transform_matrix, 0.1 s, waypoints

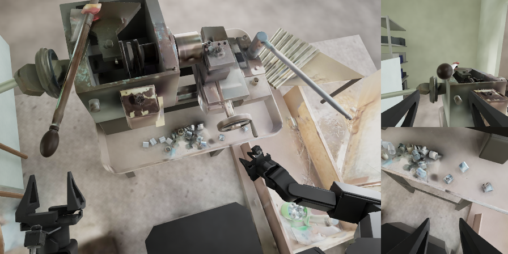R 366 -161 793, 66 26 -71, 37 -93 0, 39. L 373 418 1208, 96 -14 26, -15 -99 0, 68. Camera 252 231 1797, 27 -20 -94, -26 -96 13
right matrix: 0.658 0.366 0.659 0.366 0.262 -0.931 0.255 -0.161 0.706 0.005 -0.708 0.793; gripper: 0.039
left matrix: -0.255 -0.147 0.956 0.373 0.037 -0.989 -0.142 0.418 0.966 -0.001 0.257 1.208; gripper: 0.068

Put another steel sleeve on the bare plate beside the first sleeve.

right matrix: 0.677 0.372 0.635 0.369 0.270 -0.928 0.256 -0.125 0.685 -0.002 -0.729 0.787; gripper: 0.040
left matrix: -0.258 -0.142 0.956 0.374 0.038 -0.990 -0.137 0.417 0.965 0.001 0.261 1.208
